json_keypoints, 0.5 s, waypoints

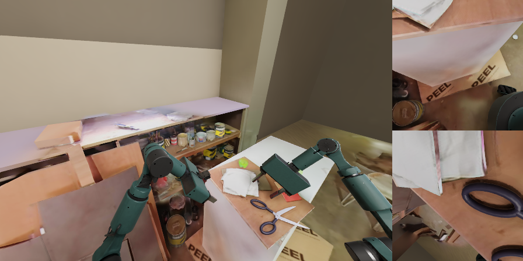R 560 -291 73, 10 54 -84, -45 -73 -52, 86. L 515 -44 116, 20 -59 -78, -95 -32 0, 85. Base. Camera 152 -1 555, 89 0 -45, 0 -100 -1
{"right": {"points": [548.8, -356.1, 173.2, 584.1, -252.9, 100.4, 536.5, -330.0, 45.3]}, "left": {"points": [491.5, 26.8, 210.0, 465.7, -61.0, 116.3, 565.1, -27.6, 116.3]}, "base": [0.0, 0.0, 0.000]}

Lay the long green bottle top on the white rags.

{"right": {"points": [607.8, -441.3, 173.3, 652.2, -336.3, 108.4, 653.0, -425.3, 51.2]}, "left": {"points": [491.4, 26.8, 209.9, 465.2, -61.3, 116.3, 565.7, -27.5, 116.4]}}
